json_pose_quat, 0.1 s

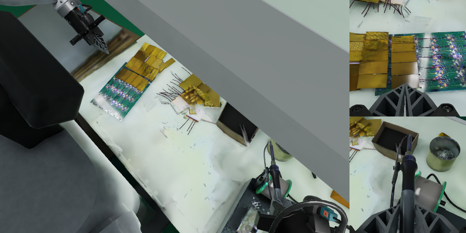R 260 -276 207, 49 39 -78, 57 -82 -4, 14. L 279 399 99, 12 -65 -75, -98 -19 0, 0. Camera 72 -155 706, 30 31 -90, 71 -70 0
{"right": {"position": [0.260, -0.276, 0.207], "rotation": [0.119, -0.902, -0.277, -0.309], "gripper": 0.014}, "left": {"position": [0.279, 0.399, 0.099], "rotation": [0.227, 0.721, -0.595, 0.274], "gripper": 0.000}}

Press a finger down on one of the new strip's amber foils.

{"right": {"position": [0.275, -0.268, 0.213], "rotation": [0.113, -0.922, -0.231, -0.290], "gripper": 0.000}, "left": {"position": [0.280, 0.399, 0.099]}}
